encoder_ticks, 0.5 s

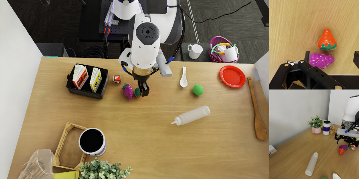R joints 22 21 -16 -122 10 142 72, 568 62 86, 0 0 -100, 96 28 0, 80. Camera 949 -1 828, -44 5 -90, 1 100 5
2303,2282,1864,655,2157,3660,2868,80

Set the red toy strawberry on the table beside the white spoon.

2297,2347,1878,641,2201,3756,2846,80
